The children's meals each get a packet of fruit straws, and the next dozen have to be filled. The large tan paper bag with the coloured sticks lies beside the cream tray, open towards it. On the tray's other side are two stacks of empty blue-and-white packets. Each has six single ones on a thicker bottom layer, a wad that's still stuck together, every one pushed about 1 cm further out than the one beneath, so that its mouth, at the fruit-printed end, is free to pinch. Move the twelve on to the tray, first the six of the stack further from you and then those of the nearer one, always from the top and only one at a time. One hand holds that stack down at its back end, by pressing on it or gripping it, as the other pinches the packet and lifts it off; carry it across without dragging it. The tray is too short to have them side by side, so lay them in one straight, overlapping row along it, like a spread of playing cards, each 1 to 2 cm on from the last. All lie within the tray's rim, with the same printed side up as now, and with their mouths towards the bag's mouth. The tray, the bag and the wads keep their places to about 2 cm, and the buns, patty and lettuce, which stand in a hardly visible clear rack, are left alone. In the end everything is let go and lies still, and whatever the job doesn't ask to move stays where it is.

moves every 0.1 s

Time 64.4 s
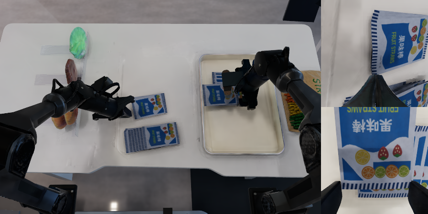C569 R564704339493600505499495600072 L471708324553584507582447521000

R537516499503503498500 L504479469504504496500
R527519499502502498500 L505481470504504496500
R518517499 L506482474505504496500
R511515499 L507482481505503496500
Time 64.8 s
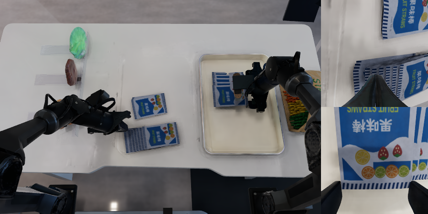C569 R571709339495600508501492600072 L469707312553585504583447518000

R508515498 L507483487505502496500
R507515497 L507483491505502496500
R506514497 L508484494505501496500
R506513497 L508484497505501496500
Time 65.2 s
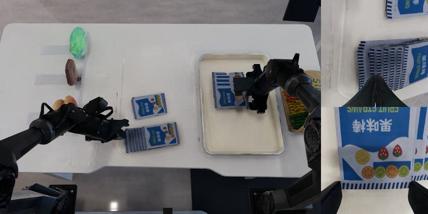C569 R572712339495600508501492600072 L468706306553585503583447517000

R505512497 L508485498505501496500
R504511496 L508485499505500496500
R504509496 L508486500505500496500
R503507496 L508487500506500496500
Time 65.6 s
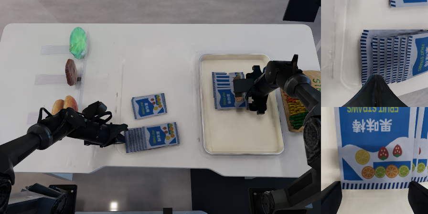C569 R573713339495600508501492600072 L468706303553585503583447517000

R503505496 L509487503506500495500
R503505496 L510486506506500496500
R503505496 L510485509506501496500
R503505496 L509485510505500496500
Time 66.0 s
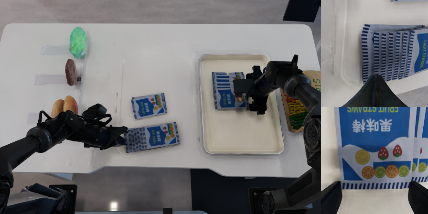C569 R573714339495600508501492600072 L468707301554584503583447517000

R502504497 L509485510505500496500
R502503498 L509485510506500496500
L508486510505500496500
L506490507504500497500
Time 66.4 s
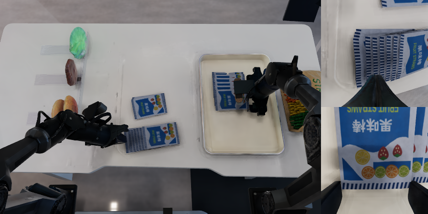C569 R574715338495600507501493600072 L469704303556583506581444515000

L504494504
L502497501
hold
hold
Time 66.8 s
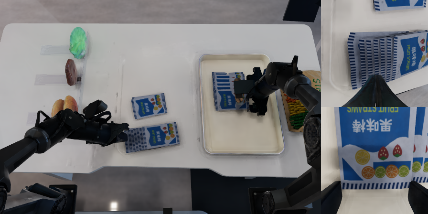C569 R574715338495600507502493600072 L470703304557582507581443514000

hold
hold
R497495499500500500520 L500504500
R494490497500500500520 L500508500
R484484492499500500513 L499514500
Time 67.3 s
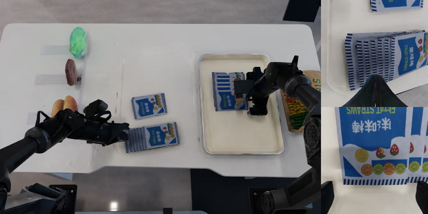C569 R573714338495600508502492600090 L470703305558581508580442513000

R475478488499499500500 L498519498498501501500
R466480482497498501500 L497521496
R463483479497497501500 L497520495
R462489478497497501500 L497519495
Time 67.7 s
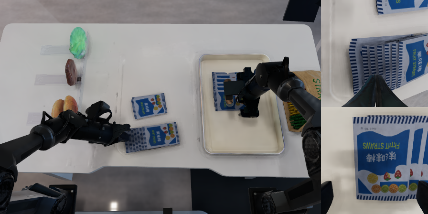C569 R564709335494600507500493600091 L470707305557581508581442512000

R461492477496498501500 L497519495
R461495476496498501500 L496518495
R461496476496498501500 L496516495
R461496476496498501500 L495515495
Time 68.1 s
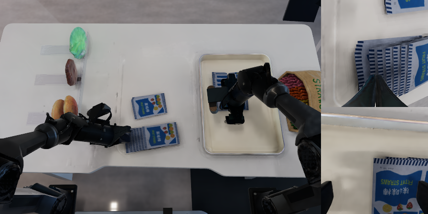C569 R552708329493600503496496600091 L470711305557581508581442512000

R461496476496498501500 L494515495
R461497476497498501500 L493515494
R461496476497498501500 L492514494
R460496477496498501500 L493511495
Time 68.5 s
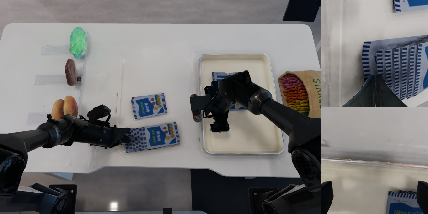C569 R538708321493600500492499600091 L470714305557582508581442511000

R460497477496498501500 L494508495
R460497479496499501500 L495507495
R461497480497499502500 L495507494497500501500
R464500481497499502500 L496507494497500501500
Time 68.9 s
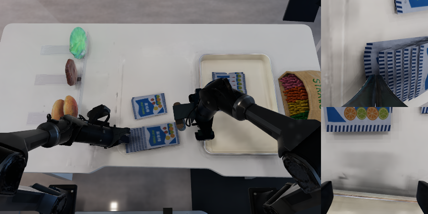C569 R526708315492600497489502599091 L470714305557581508581442511000

R469503483497499501500 L496507494497500501500
R474504487 L496506494497500501500
R478504491 L496506494
R482504493499500502500 L497505495
